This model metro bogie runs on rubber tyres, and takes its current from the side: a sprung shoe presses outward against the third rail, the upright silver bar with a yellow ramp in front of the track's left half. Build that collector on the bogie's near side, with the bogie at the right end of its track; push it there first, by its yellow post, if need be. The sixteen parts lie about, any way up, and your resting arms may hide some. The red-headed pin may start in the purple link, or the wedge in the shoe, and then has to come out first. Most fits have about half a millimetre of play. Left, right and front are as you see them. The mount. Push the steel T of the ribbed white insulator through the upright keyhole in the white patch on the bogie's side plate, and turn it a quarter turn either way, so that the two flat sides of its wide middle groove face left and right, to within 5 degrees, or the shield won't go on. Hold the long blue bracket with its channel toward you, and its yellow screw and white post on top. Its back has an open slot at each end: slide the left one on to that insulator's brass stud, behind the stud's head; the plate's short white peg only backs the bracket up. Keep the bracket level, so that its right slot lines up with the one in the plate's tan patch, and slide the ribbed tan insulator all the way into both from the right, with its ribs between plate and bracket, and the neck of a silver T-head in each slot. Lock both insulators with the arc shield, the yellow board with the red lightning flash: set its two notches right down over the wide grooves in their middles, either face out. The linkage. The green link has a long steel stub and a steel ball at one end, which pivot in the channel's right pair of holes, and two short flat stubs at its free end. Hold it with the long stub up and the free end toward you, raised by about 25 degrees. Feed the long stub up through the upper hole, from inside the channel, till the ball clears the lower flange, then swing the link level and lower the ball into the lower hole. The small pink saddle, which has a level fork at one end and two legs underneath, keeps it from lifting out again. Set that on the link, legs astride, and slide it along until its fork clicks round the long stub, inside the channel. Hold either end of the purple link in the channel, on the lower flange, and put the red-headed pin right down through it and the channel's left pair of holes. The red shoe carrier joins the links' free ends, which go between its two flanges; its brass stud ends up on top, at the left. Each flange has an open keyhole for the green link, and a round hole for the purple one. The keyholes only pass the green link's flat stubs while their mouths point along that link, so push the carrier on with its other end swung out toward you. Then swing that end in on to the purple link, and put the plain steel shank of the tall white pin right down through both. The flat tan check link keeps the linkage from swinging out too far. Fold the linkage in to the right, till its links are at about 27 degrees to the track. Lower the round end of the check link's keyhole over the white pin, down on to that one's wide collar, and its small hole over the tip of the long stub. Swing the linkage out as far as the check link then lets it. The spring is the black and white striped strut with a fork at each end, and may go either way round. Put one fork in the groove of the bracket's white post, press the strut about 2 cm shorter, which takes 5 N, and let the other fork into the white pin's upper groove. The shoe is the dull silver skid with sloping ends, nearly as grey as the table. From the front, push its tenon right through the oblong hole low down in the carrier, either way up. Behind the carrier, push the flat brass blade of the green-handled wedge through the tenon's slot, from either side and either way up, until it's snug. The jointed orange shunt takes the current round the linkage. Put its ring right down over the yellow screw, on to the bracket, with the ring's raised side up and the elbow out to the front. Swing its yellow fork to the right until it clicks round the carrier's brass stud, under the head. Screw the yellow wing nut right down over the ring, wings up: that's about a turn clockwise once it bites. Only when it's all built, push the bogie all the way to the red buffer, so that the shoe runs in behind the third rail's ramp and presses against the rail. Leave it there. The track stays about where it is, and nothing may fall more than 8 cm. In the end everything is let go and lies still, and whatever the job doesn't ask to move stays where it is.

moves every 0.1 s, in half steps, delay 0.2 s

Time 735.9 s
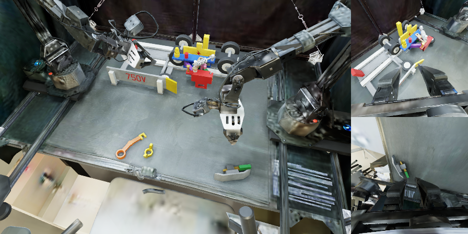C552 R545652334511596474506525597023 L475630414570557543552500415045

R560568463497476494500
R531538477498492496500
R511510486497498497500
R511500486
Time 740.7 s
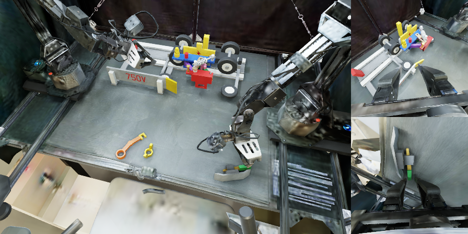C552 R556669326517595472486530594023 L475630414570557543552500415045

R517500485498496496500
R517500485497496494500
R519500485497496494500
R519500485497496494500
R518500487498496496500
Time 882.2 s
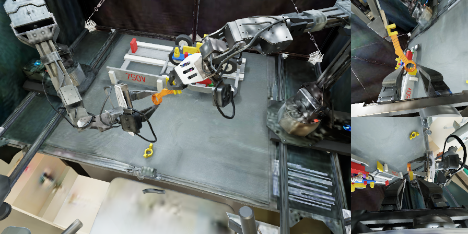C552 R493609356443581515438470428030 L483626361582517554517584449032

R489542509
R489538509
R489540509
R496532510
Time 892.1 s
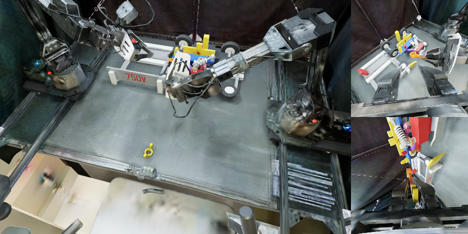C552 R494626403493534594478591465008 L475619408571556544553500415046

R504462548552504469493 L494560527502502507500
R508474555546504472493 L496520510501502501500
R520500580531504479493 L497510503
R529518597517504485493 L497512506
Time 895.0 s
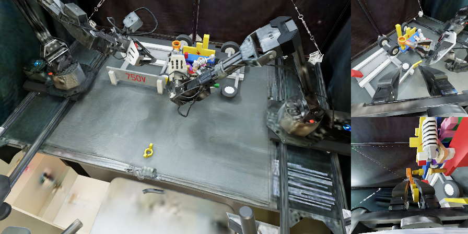C552 R497629423499499600500600501008 L476627413572556541552497414046

R503494503 L496522507504500507500
R500498500501500499493 L496522507504500507500
L496522507504498507500
L496522507504500507500
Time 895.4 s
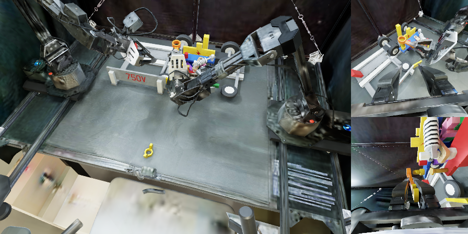C552 R497629423499499600500600501008 L476627413572556541552497414046

R503496503 L496520504503500506500
R503498503 L496520504503500506500
L496520507503498506500
L499518504
L497518506
L497518503
L497520503503500506500
L496520504
L497520506503500506500
L499518504
L497518503503500506500
L497520506503498506500
L497518506504498504500
R504514498496498496493 L497518506503498506500
R508526500493498493493 L496518504503500506500
R507524498493498493493 L497518506
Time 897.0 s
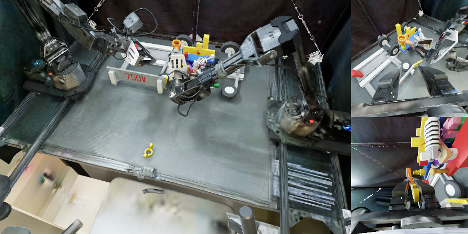C552 R497629423499499600501600501008 L476628413572556542551498414046

R504522498 L499518504
R504526498 L499516504
R504526498 L496518504503498506500
R504524498 L497518506504498504500
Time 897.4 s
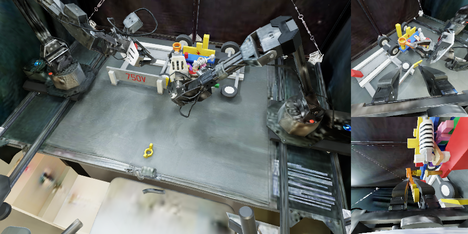C552 R498632423499502600504600498008 L476628413572556541551498414046

R503522500 L499518504
R503524500 L499518504503500506500
R499514499499500501493 L496518504503500506500
R496504499499500504493 L497518506503500506500
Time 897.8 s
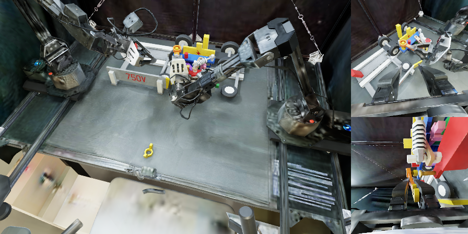C552 R498635423499502600504600498008 L476628413572556542552498414046

L497518503503500506500
L497518503503500506500
L496518504503500506500
L497518503
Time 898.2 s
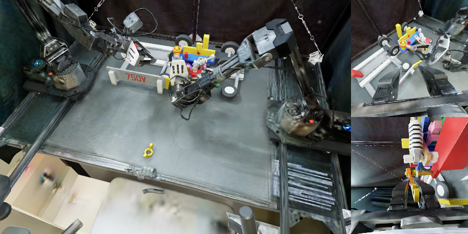C552 R498635423499502600504600498008 L476628413572556542551498414046

L497518503503500506500
L496518504503498506500
L496518504503500506500
L497518506
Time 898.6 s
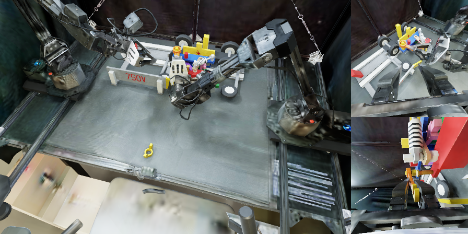C552 R497636423499502600502600498008 L476628413572556542551498414046

L497518506503498506500
L497518506503500506500
L496518504
L497516506
L497518506503498506500
R500504500 L497516506504498504500
R500506500500500497493 L497516503
R500508500 L497518506
R500508500 L497518503
R500508500 L496518504
R500508500 L497518506503500506500
R500508500 L497518503
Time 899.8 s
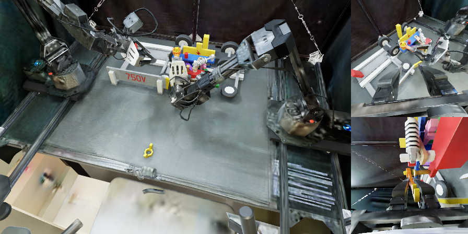C552 R497637423499502600503600498008 L476628414572556542552498414046

R501510501 L497518503
R501512501 L497518503
R500514500 L496518504503498506500
R501512501 L497518503
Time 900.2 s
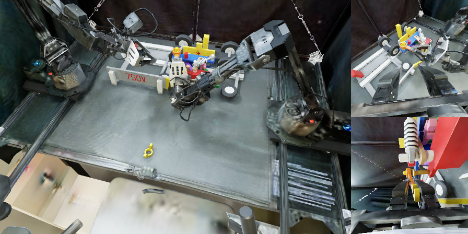C552 R497637423499502600502600498008 L476628413572556542551498414046

R499504501 L497518506
L497518503
L497518503
L499516501
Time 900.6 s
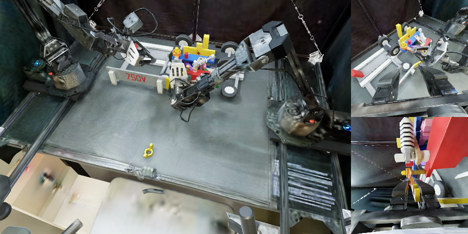C552 R497639423499502600503600498008 L476628414571556542552498414046

L497520503
L497518503
L497518503
L499518504
L499518501
L497518503
L497518503
L497518503
L497518503
L499518504
L499512501
L497512503
L497512503
L499512504
L497514503
L497512503
L497512503
L497512503
L497512503
L497512503
L499512504
R501502501 L497512503
R502506504 L497514503
R504508507 L497512503
R504512507 L497512503
R504514504 L497512503
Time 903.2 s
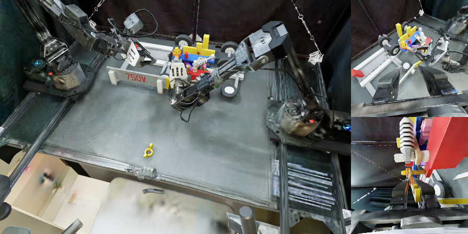C552 R497639423498502600503600498008 L476628414571556542552499414046

R504514504 L497512503
R504514501 L497510503
R503508500 L497512503
R503508500 L497512503
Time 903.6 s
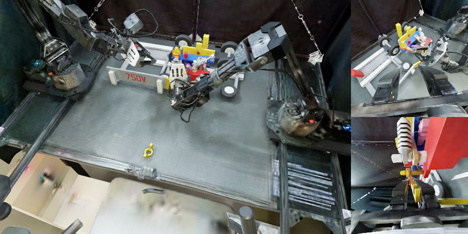C552 R497640423498502600503600498008 L476628414571556542552499414046

R503508500 L499510504
R503508500 L497512503
R503506500 L497512503
R504508501 L499512501
R503508500 L497512503
R503508500 L497512503
R503508500 L497512503
R503508500 L497512503
R503508500 L499512504
R501506499 L499510501
R503506500 L499508501
R503506500 L499508501
R503506500 L499508501
R503506500 L499508501
R501506499 L499508501
R503506500 L499506501
R503506500 L499508501
R501506501 L497506503
R501506501 L499506501
R503506500 L499504501
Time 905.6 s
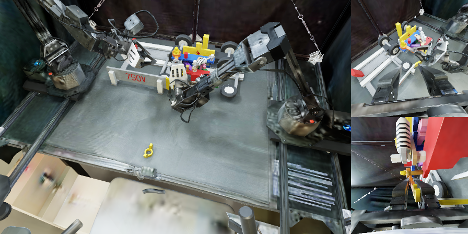C552 R497640423498502600502600498008 L475629414571557543552500414046

R503506500 L499506501
R501498501494500500493 L499506501
R500492503492500503493 L499504501
R502492504493500502493 L500504503
R503494503 L500504503
R503492503 L499504501
R501494501 L499506501
R501500501 L500504500
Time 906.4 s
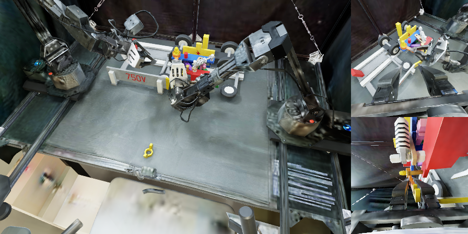C552 R497640423498504600502600496008 L475629414571557543552500414046

R503506503500502497493 L499506501
R503510503 L499504501
R501508501 L499504501
R503506503 L500504500
R501506501 L500504503
R501506501 L499504501
R503506503 L500504500
R503506503 L499504501
R503506503 L500504503
R503506503 L499504501
R503506503 L499504501
R503506503
R501506501 L499504501
R503506503 L500506503
R501506501
R503506503
R501508501
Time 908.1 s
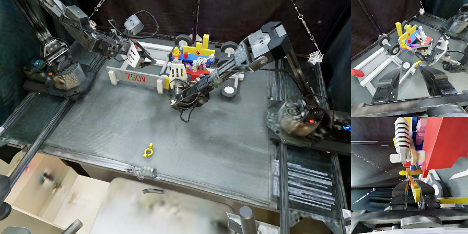C552 R497640423498504600503600496008 L475630414570557543552500414046

R501506501
R503506503
R503500503493502499493
R502494504492500500493
R503492503492502500493
R503496503
R503496503
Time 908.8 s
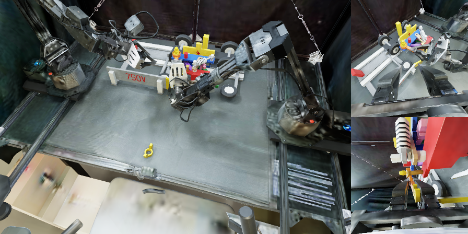C552 R497640423498507600503600493008 L475630414570557543552501414046

R504498504
R503504503
R503508503499502499493
R503508503
R503508503
R503506503
R503508503
R503506503
R503508503
R503508503
R503506503
R503506503
R503508503
R503508503
R503508503
R503506503
R503504503
R506500503
R506498503496502499493
R504500501
R501498501494500500493
R500500503
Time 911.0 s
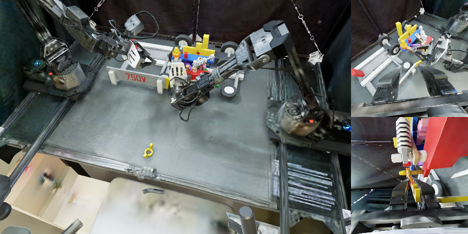C552 R497640423498507600503600493008 L475630414570557543552501414046

R502500504
R504500507
R504500504
R504500501
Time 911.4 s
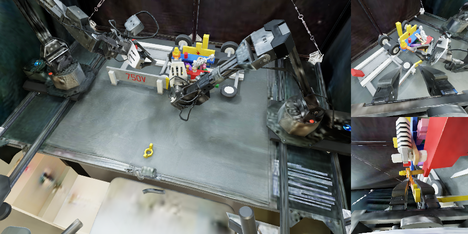C552 R497640423498508600503600492008 L475630414570557543552501414046

R504500501
R501498501
hold
R503500503
R504504504
R503508503498500496493
R503506503
R504508504
R504508504
R504508504
R504506504
R504508504
R504506504
R504508504
R503508503
R504508504
R504508504
R503508503
R504508504
R503504503
R500500500499500499493
R501502501499500499527
R501502501500500500527
R500498500500500500519
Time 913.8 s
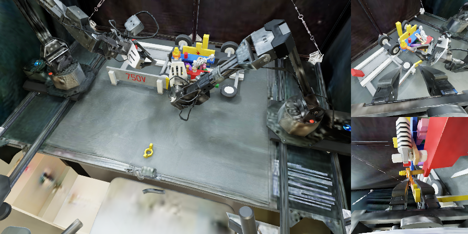C552 R497641423498509600503600491014 L475630414570557543552501414046

R498494496
R497494492
R497494492
R497492489
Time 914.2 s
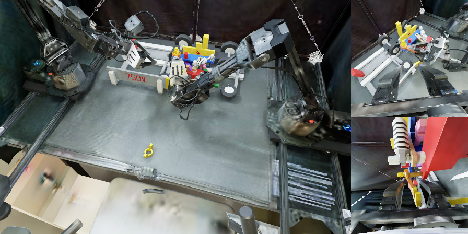C552 R497642424499510600503599490033 L475630414570557543552501414046

R495490470
R493490449503496500500
R491488434
R491486425
R495492427
R498494429501498499500
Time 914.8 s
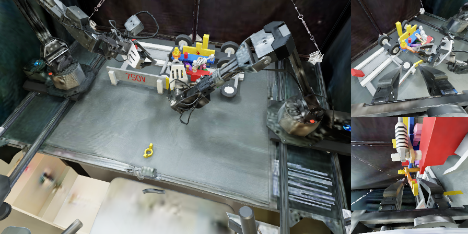C552 R497641417499509600504599491033 L475630414570557543552501414046

R497492434
R497490439
R496490449
R498490456
